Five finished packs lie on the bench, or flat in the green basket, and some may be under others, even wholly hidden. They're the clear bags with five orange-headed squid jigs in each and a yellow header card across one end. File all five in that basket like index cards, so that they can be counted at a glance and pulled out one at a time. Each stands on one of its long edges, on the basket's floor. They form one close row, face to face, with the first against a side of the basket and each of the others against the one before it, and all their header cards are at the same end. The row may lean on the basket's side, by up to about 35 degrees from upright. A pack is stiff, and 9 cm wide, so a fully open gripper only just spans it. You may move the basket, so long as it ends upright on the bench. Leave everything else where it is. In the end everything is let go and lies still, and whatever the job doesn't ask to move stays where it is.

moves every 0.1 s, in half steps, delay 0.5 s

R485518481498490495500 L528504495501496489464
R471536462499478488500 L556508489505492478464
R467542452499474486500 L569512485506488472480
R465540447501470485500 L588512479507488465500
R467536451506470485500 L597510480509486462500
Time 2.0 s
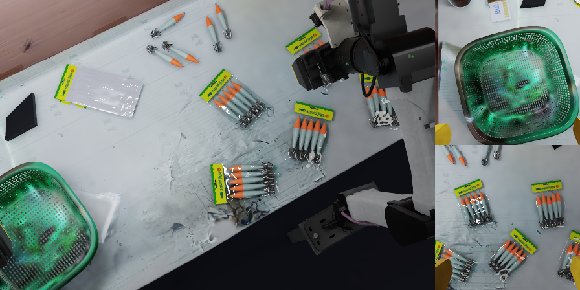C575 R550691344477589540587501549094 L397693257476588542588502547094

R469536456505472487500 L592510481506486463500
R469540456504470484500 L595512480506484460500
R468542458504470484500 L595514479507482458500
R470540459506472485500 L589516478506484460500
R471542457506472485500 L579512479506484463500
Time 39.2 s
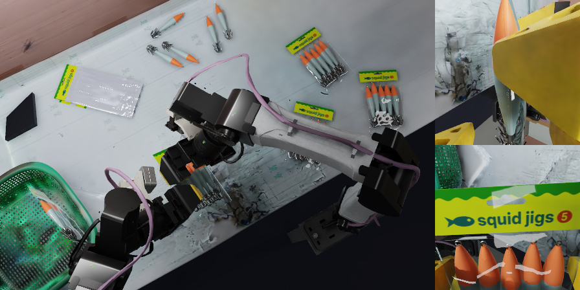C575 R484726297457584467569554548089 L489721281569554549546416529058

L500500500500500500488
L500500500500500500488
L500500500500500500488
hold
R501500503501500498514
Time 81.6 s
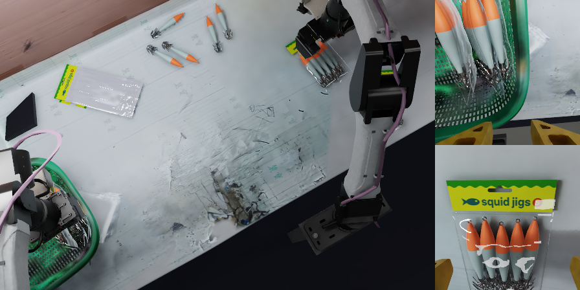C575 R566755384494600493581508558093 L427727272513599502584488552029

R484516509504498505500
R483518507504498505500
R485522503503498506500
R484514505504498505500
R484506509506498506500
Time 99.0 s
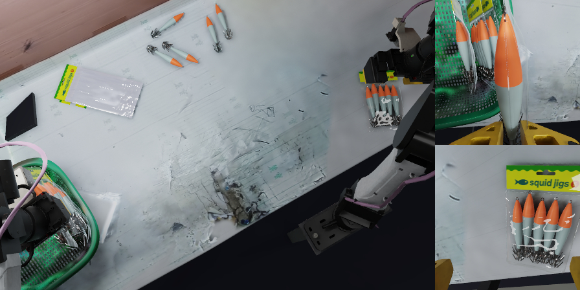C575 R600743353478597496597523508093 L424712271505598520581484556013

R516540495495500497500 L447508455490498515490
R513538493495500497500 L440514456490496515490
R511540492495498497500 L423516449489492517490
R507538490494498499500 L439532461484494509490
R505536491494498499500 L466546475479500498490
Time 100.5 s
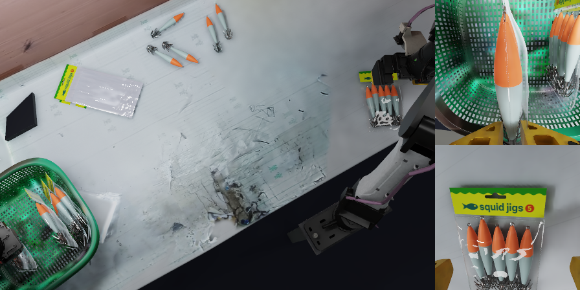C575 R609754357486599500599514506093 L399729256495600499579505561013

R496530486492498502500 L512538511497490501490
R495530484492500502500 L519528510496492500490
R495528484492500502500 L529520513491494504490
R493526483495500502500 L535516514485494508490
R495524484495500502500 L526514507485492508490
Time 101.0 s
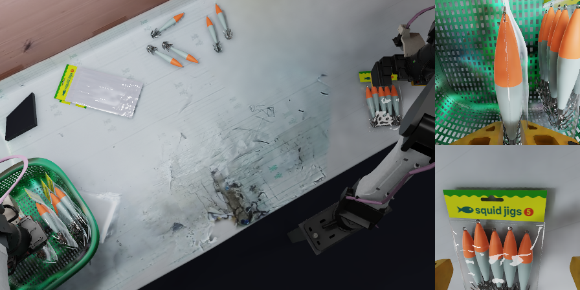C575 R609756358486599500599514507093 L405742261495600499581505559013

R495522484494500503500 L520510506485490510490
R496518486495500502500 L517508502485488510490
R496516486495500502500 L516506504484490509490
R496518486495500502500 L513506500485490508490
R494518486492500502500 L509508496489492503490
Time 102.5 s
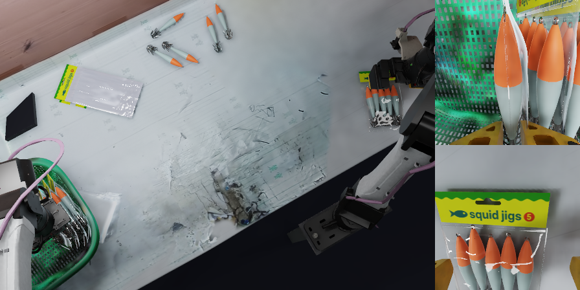C575 R609759357486599500599514507093 L411746269490599495578511561013

L506502489
L506502489
L506502489
L507502490
L507502490
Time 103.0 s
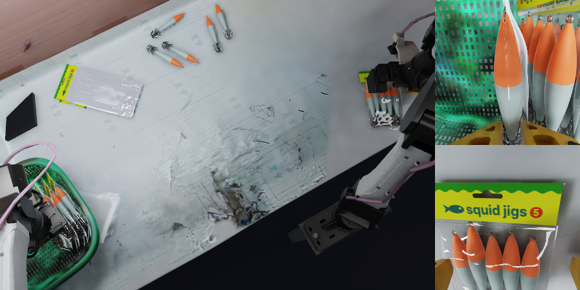C575 R608762355484599497599516506093 L410747268493600497579508561013

L506502492
L506502494
L504502493
L506502494
L506502494
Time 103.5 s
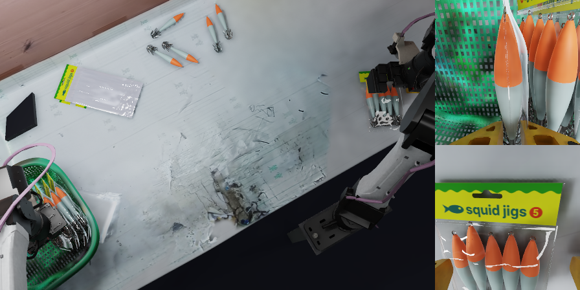C575 R608762355484599497599516506093 L411747267493600498579507561013

L504502493
L504502493
L505502496
L503502495
L503502495
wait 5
L496500503
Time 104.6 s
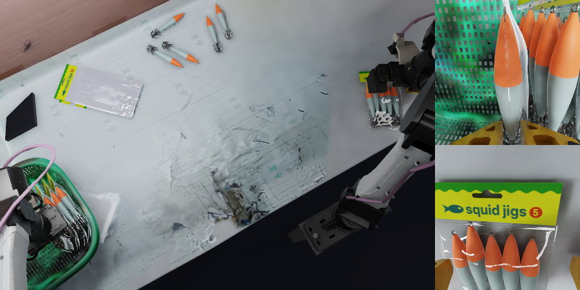C575 R608762355484599497599516506093 L411747267494600497579506561013

L495500504
L494500506
L494500506
R494500499 L490500501503500504517
R485502499 L485500499504500502517
R479502498501498498500 L486496497504500502515
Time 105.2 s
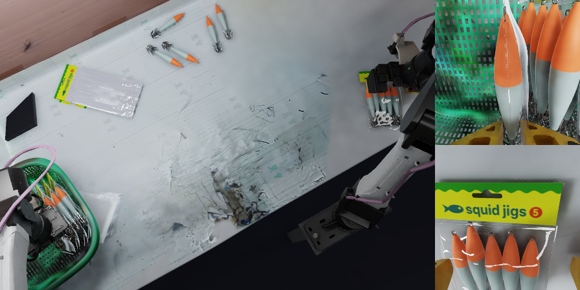C575 R608762355484599497599516506093 L412747266496600496579506561013

R475498500 L490492501
R472492505 L495476502
R473488508 L496464498
R482494508505502491500 L496440498
R489498508504504484500 L496420503505502503500
R494502508504504480500 L517414516506506497500
R498502508502504479500 L536424517507508490500
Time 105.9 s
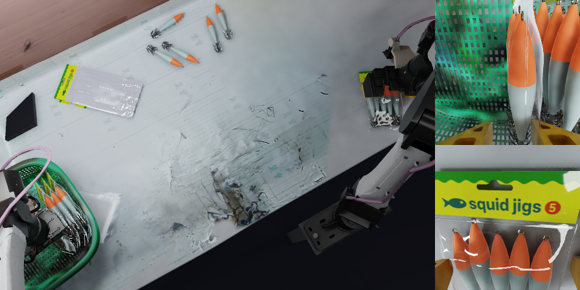C575 R606764353484599495598517507093 L410748265495600495578507562029

R501500507502504483500 L539446512504508488500
R502500505502504483500 L546460511503510486500
R502500505504504484500 L543464512505510487500
R502500505504504484500 L541466517507510488500
R502500505503504486500 L538470518507508488500
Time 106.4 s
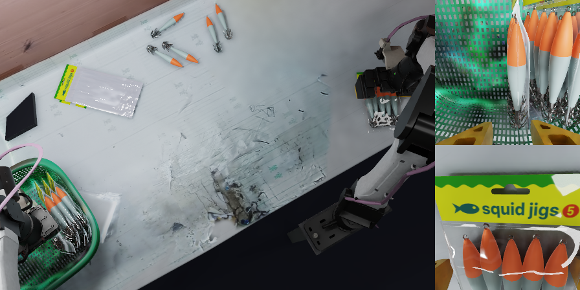C575 R602765353491599496599510508093 L411736266496600498578504562029

R502498505502504488500 L532476517508508489500
R502496505502504492500 L528480515507508490500
R502494505501502494500 L524482515506508492500
R502494505503502495500 L523480517506508492500
R500494504503502495500 L522480519506508492500
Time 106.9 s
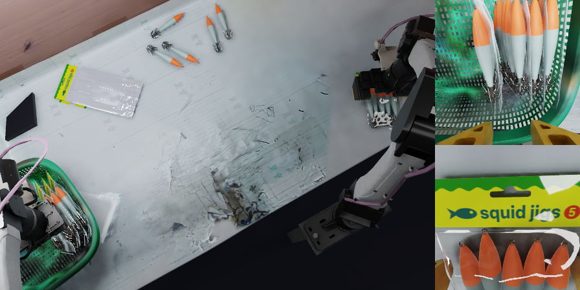C575 R602766353498600497600503508093 L418731268504600499582497557029

R499492506 L522482519506508492500
R500492504 L517488514506508494500
R500492504 L511492513505506496500
R501494503 L508494511504504497500
R501496503 L506494510
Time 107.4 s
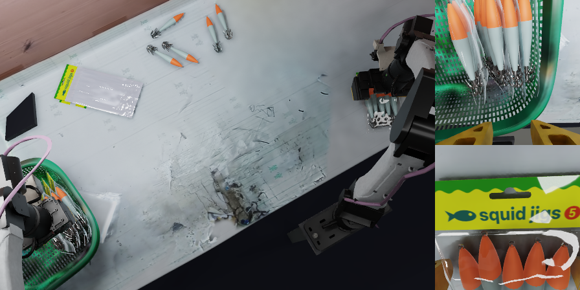C575 R602766353500600497600501508093 L422729269509600500583492556029

L506494510
L504494509
L503494511
L502496508
L500500504
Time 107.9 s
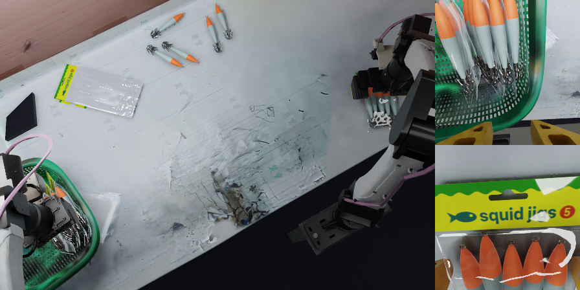C575 R602765354501600498600499507093 L424728270512599502583489555029

hold
hold
hold
hold
hold
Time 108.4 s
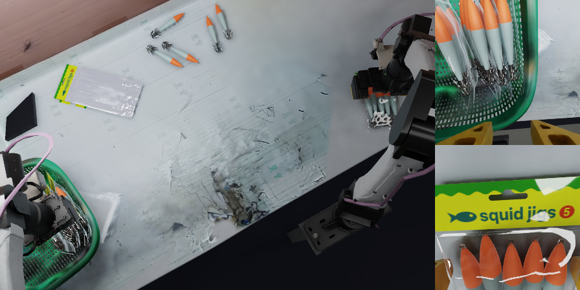C575 R602765354501600498600499507093 L424727271512599503584488553029

R502500501500500500480 L527488505504506493529
R502500501500500500480 L554476513508510486529
R499500502500500500484 L576466518510514478516
R499500502500500500484 L586460521512514474500
R499500502500500500485 L588460518512512473500
L586462517511510472500
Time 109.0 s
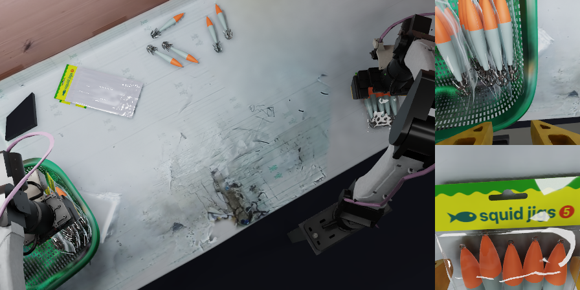C575 R602765354501600498600499507090 L425727271513599503584487553042

R499492502 L589462516511510472500
R499484502 L588460518511510472500
R500476500 L587462520511510472500
R477464488500500504490 L575468517510506473500
R455452474498500508490 L564474516508504477500
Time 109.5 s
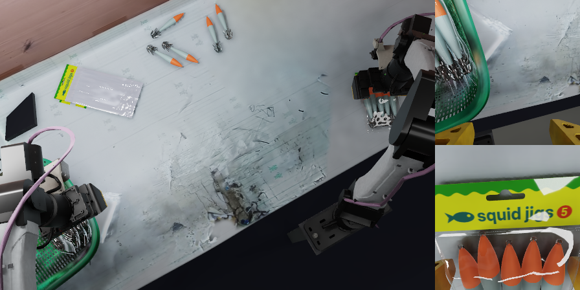C575 R602765354501600498600499507089 L438721275525597507587474542058

R437444466498500512490 L552480517506502480500
R423452457495500518490 L549480519508504481500
R417466448492500523490 L546480520509504484500
R412476439488502526490 L546482520509504484500
R409482437488502527490 L546482520509504484500
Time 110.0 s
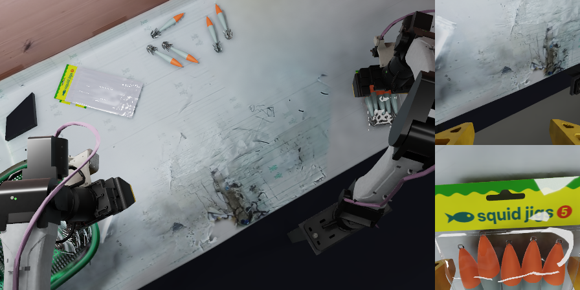C575 R601762354501600498600499507089 L454715278540591510585459532058

R408480439488502526490 L544484519509502484500
R409480442490502527490 L543484521509502484500
R409480442490502527490 L541484520510502485500
R409480442488504527490 L541484522510502485500
R409480442488504527490 L539486521510502485500
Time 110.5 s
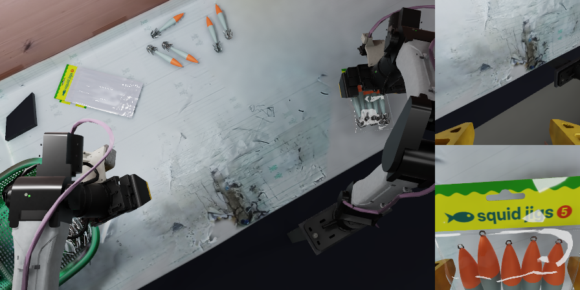C575 R586751349493600499599507511089 L463712279549587510583450526058

R409482442488504527490 L537486520508502486500
R410482440488504527490 L537488520508502486500
R411482441488504527490 L537490520508504486500
R410482443488504527490 L535492519509502487500
R412482444488504527490 L533492518508502489500
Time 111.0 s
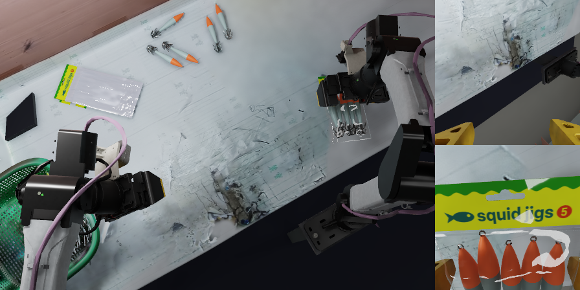C575 R572746342482598498597518513089 L469710281555583511580444522058

R411482445486504526490 L532496517508502489500
R413482446486506526490 L529498513507502488500
R412482448487506525490 L526502514504502488500
R414482449487506525490 L526504512504502488500
R412482453488506526490 L526506512503502490500
